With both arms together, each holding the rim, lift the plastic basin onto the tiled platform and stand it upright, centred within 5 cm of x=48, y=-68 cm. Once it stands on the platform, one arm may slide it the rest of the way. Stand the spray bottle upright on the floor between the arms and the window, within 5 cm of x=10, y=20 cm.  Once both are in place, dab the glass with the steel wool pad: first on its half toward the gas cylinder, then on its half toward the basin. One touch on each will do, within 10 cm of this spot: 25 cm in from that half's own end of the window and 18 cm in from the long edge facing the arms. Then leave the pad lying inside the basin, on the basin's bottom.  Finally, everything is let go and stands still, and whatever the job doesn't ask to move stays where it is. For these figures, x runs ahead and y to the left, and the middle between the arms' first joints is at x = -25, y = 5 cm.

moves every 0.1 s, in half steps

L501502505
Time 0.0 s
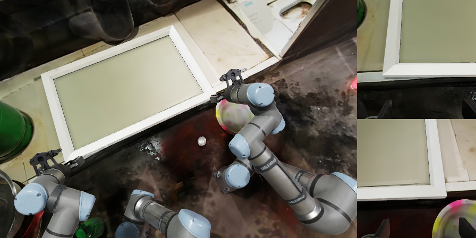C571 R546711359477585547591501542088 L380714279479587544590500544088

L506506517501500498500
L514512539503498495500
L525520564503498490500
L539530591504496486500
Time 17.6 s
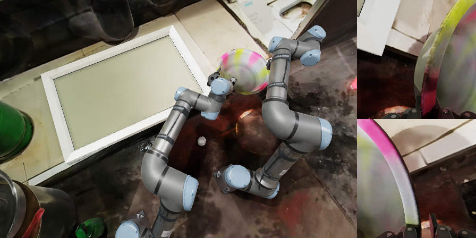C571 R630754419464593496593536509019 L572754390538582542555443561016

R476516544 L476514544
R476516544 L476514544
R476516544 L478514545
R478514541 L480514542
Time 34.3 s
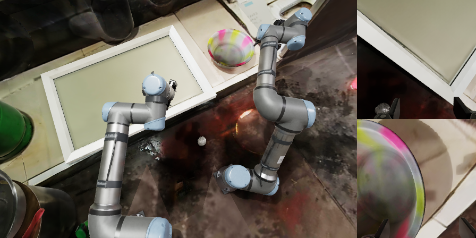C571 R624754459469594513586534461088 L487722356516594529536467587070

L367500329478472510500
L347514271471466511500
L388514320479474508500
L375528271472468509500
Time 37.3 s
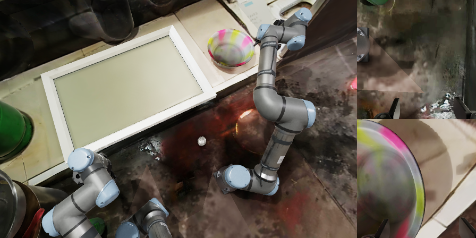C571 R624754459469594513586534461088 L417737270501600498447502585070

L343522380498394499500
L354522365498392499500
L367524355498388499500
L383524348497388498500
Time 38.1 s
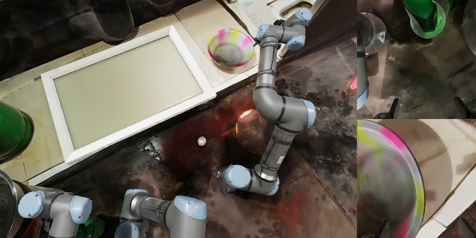C571 R624754459469594513586534461088 L387743236504600498401504509070

L465526354499400497500
L477526366499406497500
L489524377498414499500
L497522391498422499500
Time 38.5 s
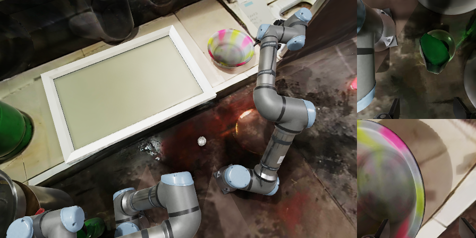C571 R624754459469594513586534461088 L384746219506600500405505470070

L502518406498432499500
L506516422498442499500
L506512439500454500500
L505510456500466500500
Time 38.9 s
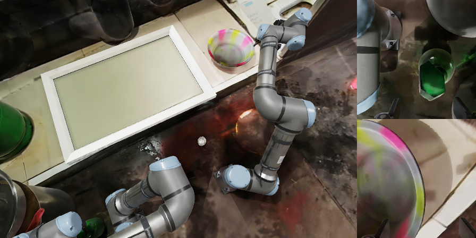C571 R624754459469594513586534461088 L384748209506600500415505447070

L504506474500478500500
L501504487500488500500
L501502494
hold
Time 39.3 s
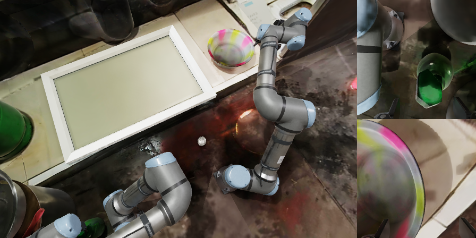C571 R624754459469594513586534461088 L385749207506600501419505441070

hold
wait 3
L497512498
L493522496500502500500
L491532492
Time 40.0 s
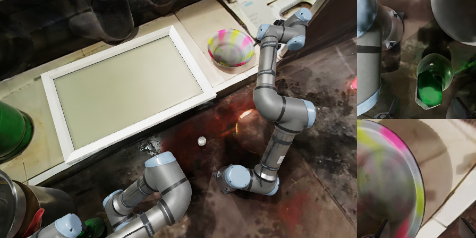C571 R624754459469594513586534461088 L385750207506600501419505441070

L489540491500504500500
L489540491
L492542493
L496542495
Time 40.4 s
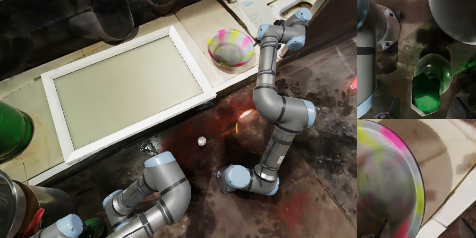C571 R624754459469594513586534461088 L384754206506600501419505442070

L499544497
L501542498
L500536500
L500528500
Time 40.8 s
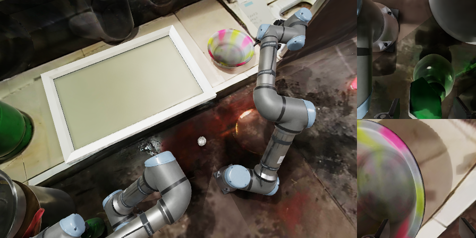C571 R624754459469594513586534461088 L384759205506600501418506442070

L500522500
L500514500500500500460
L500508500500500500460
L500504500500500500460
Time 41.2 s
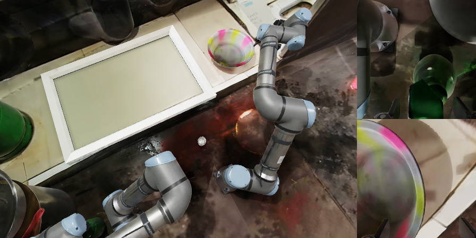C571 R624754459469594513586534461088 L384761205506600501418506442065

hold
L500500500500500500460
L500500500500500500460
L500500500500500500461
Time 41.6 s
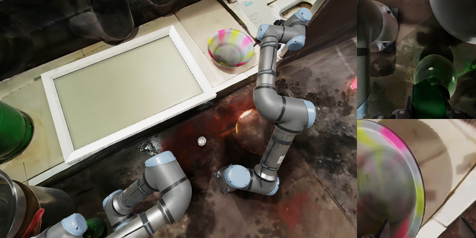C571 R624754459469594513586534461088 L384762206506600501418506442038

L500500500500500500462
L500500500500500500462
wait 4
L511466509
L522432518
L520432517
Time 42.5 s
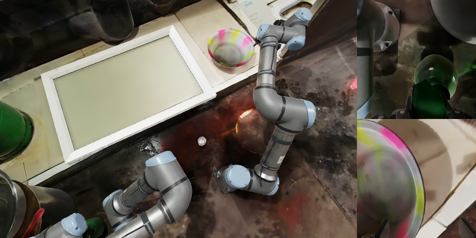C571 R624754459469594513586534461088 L385759206507600501419506442038

L515444514
L509464508
L504480505
L503490502
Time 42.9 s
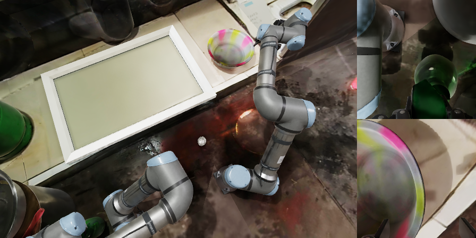C571 R624754459469594513586534461088 L386754207507600501419506442038

L502494501
L502496501
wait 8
L498500503500502500490
L495500509500506500490
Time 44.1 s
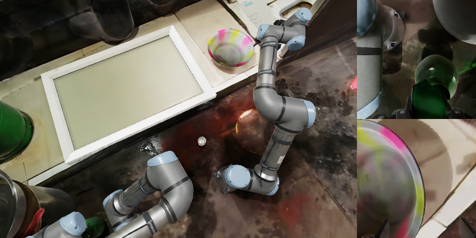C571 R624754459469594513586534461088 L387753208506600501418506443038

L492498518500514500490
L489498531500524500490
L485496545500534500490
L483496560501542498490
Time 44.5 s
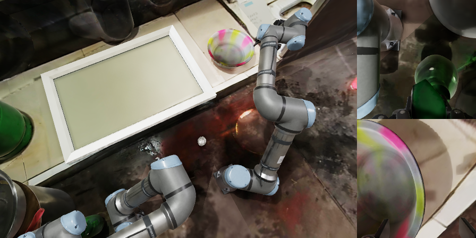C571 R624754459469594513586534461088 L385753211506600500414506450038

L483496576501552498490
L485496593501560498490
L489496610499568497490
L496498625499574497490
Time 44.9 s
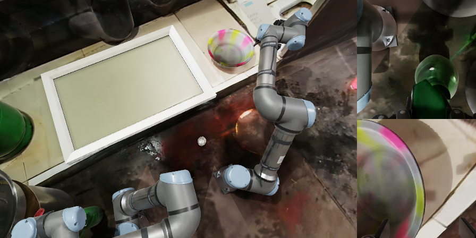C571 R624754459469594513586534461088 L384752221507600499404506472038

L507500639498580499490
L518502650498584499490
L533504661498586499490
L551506669498590499490
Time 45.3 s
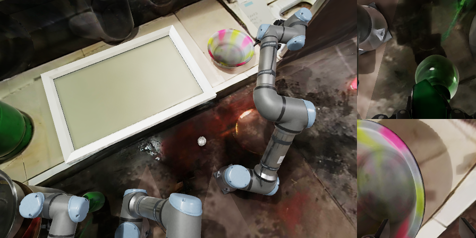C571 R624754459469594513586534461088 L385752239507600496400507506038

L569508675498590499490
L588510677498592499490
L606512674498590499490
L623514665498588499490
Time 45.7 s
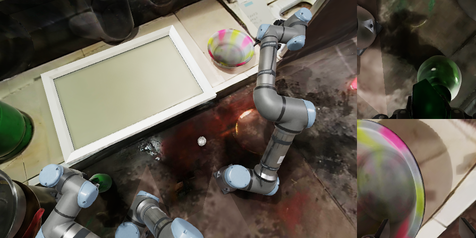C571 R624754459469594513586534461088 L394753260505600493410508542037

L638518656498586499490
L649518641498582499490
L655520626498578499490
L657520609498572499490
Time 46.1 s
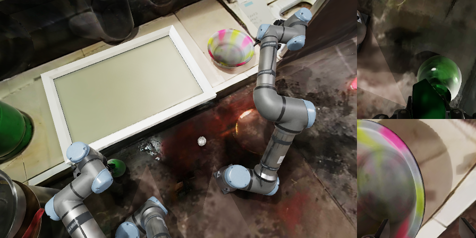C571 R624754459469594513586534461088 L411755278503600491429508570036

L651520591497566501490
L640518573497558501490
L624516557497548501490
L603514542497538501490
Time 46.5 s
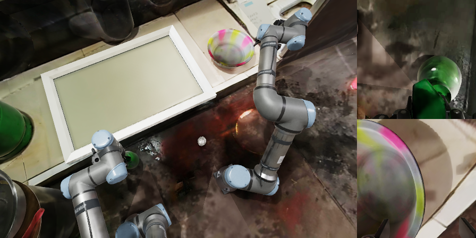C571 R624754459469594513586534461088 L428757287501599490449509586036

L576510529500528500490
L548508517500518500490
L527504509500510500490
L513502505
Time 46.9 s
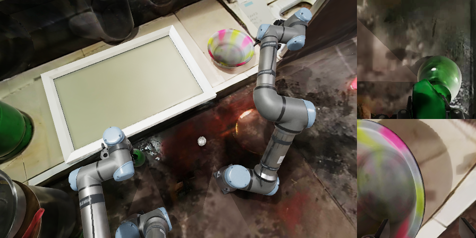C571 R624754459469594513586534461088 L435758290500599490457509590036

L505502503
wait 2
L502510501
L502518501
L502522501
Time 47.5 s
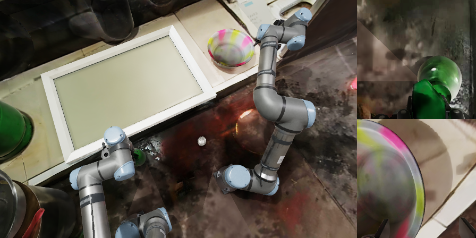C571 R624754459469594513586534461088 L436759290500599490458509590036

L501522498
L501518498500500500538
L501512498500500500538
L501508498500500500538
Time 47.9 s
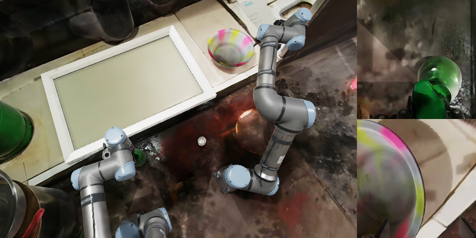C571 R624754459469594513586534461088 L436761290500599490458509590038

L501504498500500500538
L501502498500500500535
L501502498498500499520
hold
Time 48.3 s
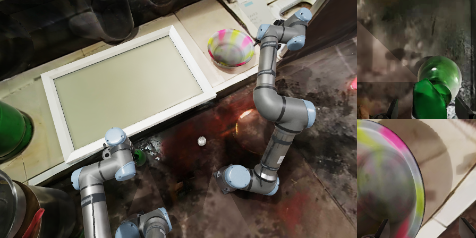C571 R624754459469594513586534461088 L436761290500599490458509590074

hold
hold
hold
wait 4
L500460504502500501509
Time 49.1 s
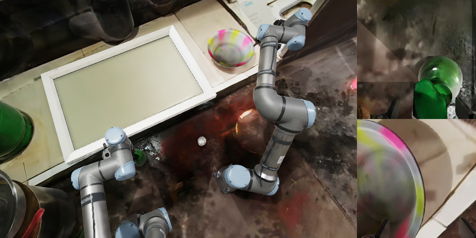C571 R624754459469594513586534461088 L436761290500599489458510590074

L499420506502500501509
L499384509502500501509
L501358510500500500509
L501384505
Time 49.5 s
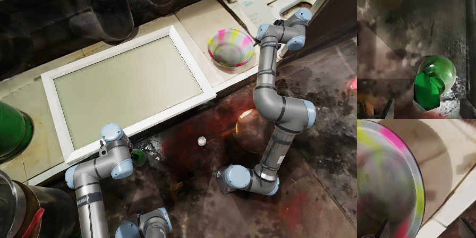C571 R624754459469594513586534461088 L436749291500599489458509590084

L502418504
L502454501
L502476501
L502490501
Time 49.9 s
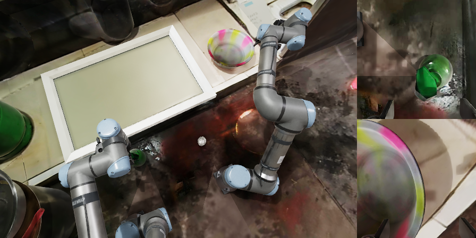C571 R624754459469594513586534461088 L436742292500599489458510590084

L502496501
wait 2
L487494502502496501500
L450480503503484502500
L393458504506466501500
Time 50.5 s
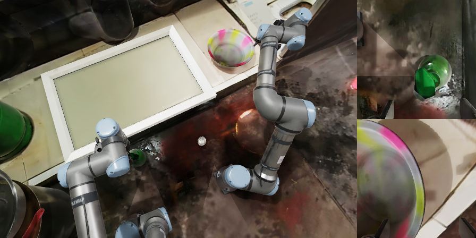C571 R624754459469594513586534461088 L434741292500599490456509589084

L331432496509446501500
L276410479511430502500
L312424477509440501500
L291416456510434503500
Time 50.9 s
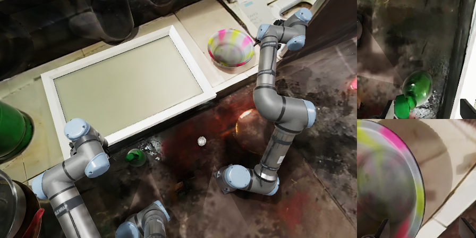C571 R624754459469594513586534461088 L412732291502600494436506576084

L285412431510430503500
L280408412511426504500
L329428425508442502500
L351436422507448504500
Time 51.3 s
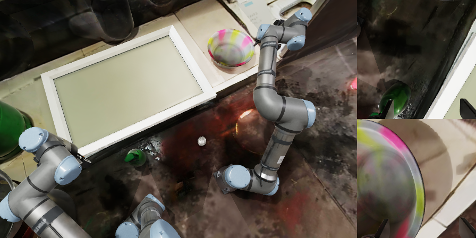C571 R624754459469594513586534461088 L388722283501600498417502556084

L391452436505460503500
L426468452503472502500
L456480469502482501500
L475490483502490501500
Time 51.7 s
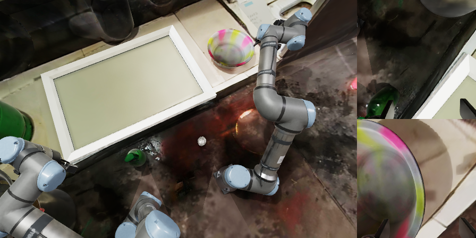C571 R624754459469594513586534461088 L377717277501600500410501544084

L489494491
L493498496
hold
hold
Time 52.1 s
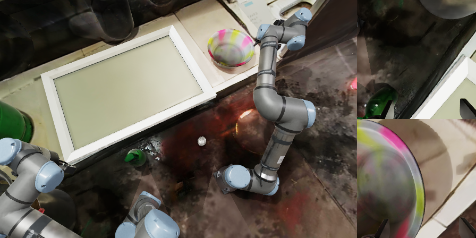C571 R624754459469594513586534461088 L376717276500600500410500543084

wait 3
R492500498
R471500494498496499500
R439498490499492497500
R397494481498488496500
R353494469497482494500
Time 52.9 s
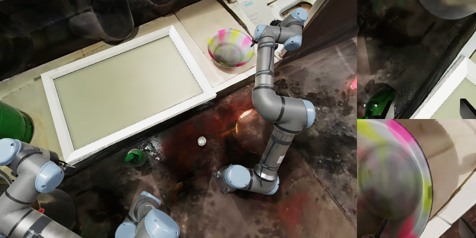C571 R618754458470595512587533464088 L376717276500600500410500543084

R314496453497478494500
R278498432496472491500
R251502407494468490500
R304502419496474491500
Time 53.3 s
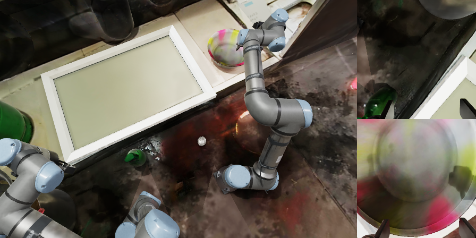C571 R593754451472596507592529472088 L376717276500600500410500543084

R292508396496470491500
R284514370497468489500
R327514391498474492500
R312522359497470489500
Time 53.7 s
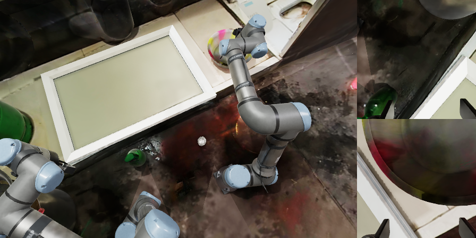C571 R569756438475597502595525483088 L376717276500600500410500543084

R306530330498466487500
R346526356499472490500
R339536324500466488500
R343548294500462488500
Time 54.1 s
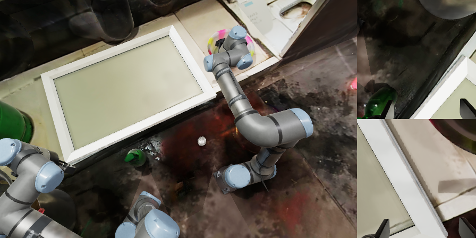C571 R548759419479598498598521496088 L376717276500600500410500543084

R380542329499470490500
R381554300500466488500
R396568279501462487500
R423556320502470489500
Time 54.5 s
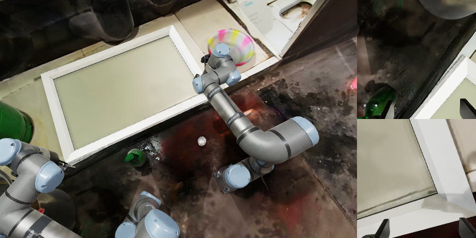C571 R533766395485599496598516510088 L376717276500600500410500543084

R433570298503466488500
R450582285504464489500
R466598266505460487500
R480580314506468490500
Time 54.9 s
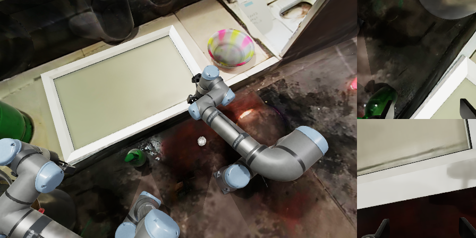C571 R525775370490599495596511525088 L376717276500600500410500543084

R497588315506466490500
R514594323506466490500
R527604321506464490500
R539610328506464490500
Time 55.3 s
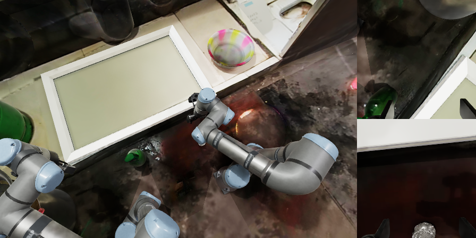C571 R526786348495600496592506538088 L376717276500600500410500543084

R547610345508466491500
R550602367507470492500
R550590392506474494500
R543574419505480496500
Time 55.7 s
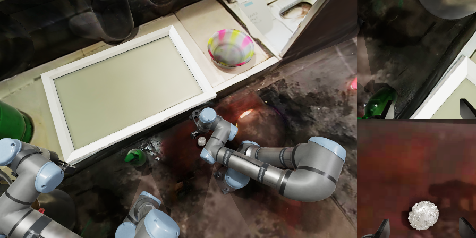C571 R531798331499600499587502550088 L376717276500600500410500543084

R534554443504486498500
R523534465504490498500
R514520480
R508510491
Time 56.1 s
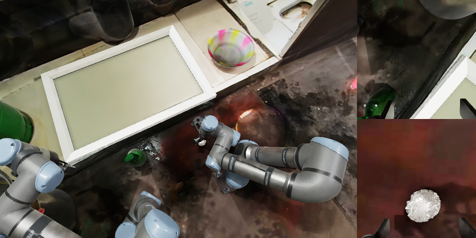C571 R535803326500600500584500554088 L376717276500600500410500543084

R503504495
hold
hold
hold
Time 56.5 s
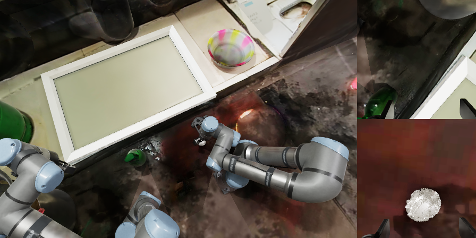C571 R535803325500600500584500555088 L376717276500600500410500543084

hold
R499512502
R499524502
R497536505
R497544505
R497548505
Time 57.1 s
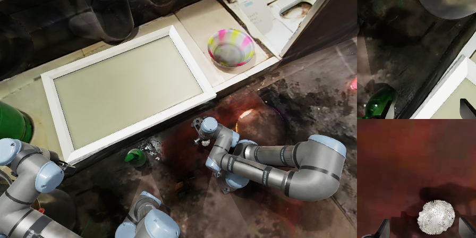C571 R535807326500600500584499555088 L376717276500600500410500543084

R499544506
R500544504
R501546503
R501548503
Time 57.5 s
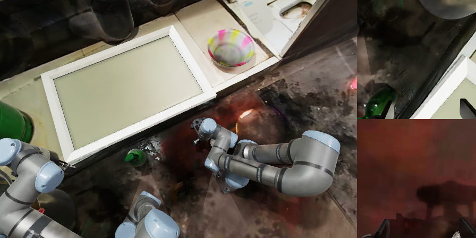C571 R534812326500600500584499555088 L376717276500600500410500543084

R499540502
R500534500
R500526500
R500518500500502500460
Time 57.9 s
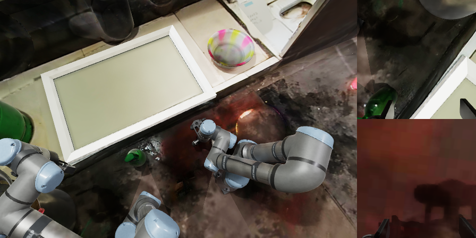C571 R534817326500600500584499555088 L376717276500600500410500543084

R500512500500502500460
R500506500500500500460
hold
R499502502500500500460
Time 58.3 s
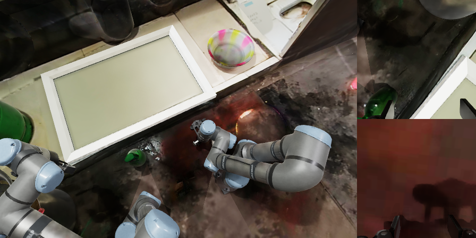C571 R534818326500600500584499554056 L376717276500600500410500543084

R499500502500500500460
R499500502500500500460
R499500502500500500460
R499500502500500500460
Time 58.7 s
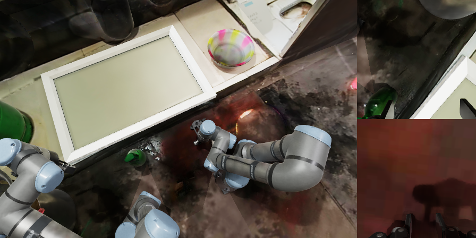C571 R534818326500600500584499555027 L376717276500600500410500543084

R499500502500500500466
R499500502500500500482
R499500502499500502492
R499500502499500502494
